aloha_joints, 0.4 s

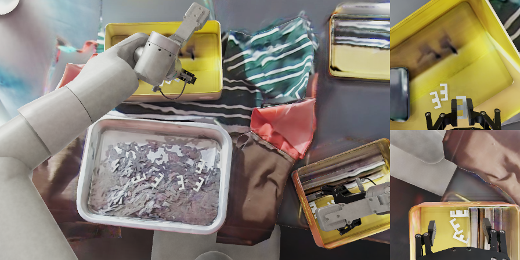R joints 87 86 -111 -126 15 8 65, 214 -215 101, -17 37 -91, 91 41 0, 69. L joints -81 37 98 -81 -119 53 35, 520 151 80, 26 -11 -96, -40 -92 -1, 13. Camera 186 86 1000, 21 2 -98, 8 -100 0
[-1.414, 0.642, 1.705, -1.406, -2.076, 0.927, 0.604, 0.19, 1.517, 1.497, -1.933, -2.207, 0.257, 0.139, 1.133, 0.98]

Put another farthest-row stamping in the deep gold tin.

[-1.410, 0.594, 1.775, -1.325, -2.024, 0.881, 0.514, 0.17, 1.517, 1.497, -1.933, -2.207, 0.257, 0.139, 1.133, 0.99]
